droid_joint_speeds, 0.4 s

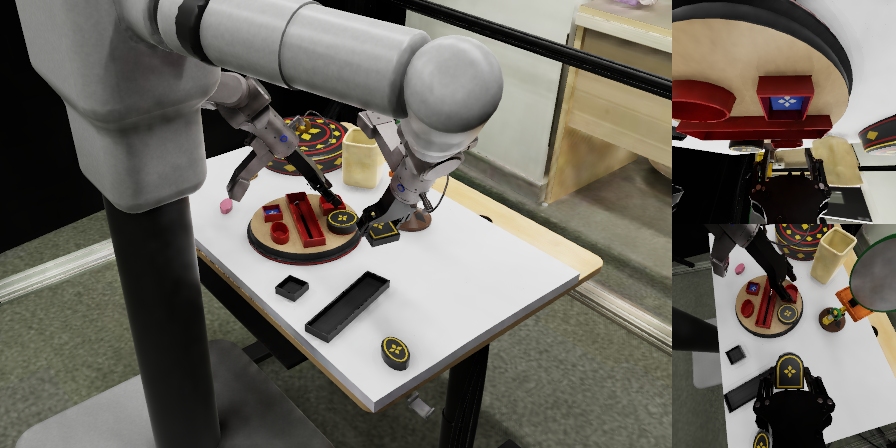R joints 88 73 -128 -112 43 14 25, 312 -192 121, 12 52 -85, 97 -23 0, 52. L joints -14 29 58 -106 118 -40 -46, 375 27 59, 55 -24 -80, 39 92 -1, 64. Camera -359 -932 783, 51 66 -55, 79 -61 0

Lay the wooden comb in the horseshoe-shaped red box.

[0.01, 0.03, 0.00, 0.02, -0.02, -0.02, 0.04, 0.85, 0.03, 0.03, -0.10, -0.06, -0.18, -0.08, -0.10, 0.21]
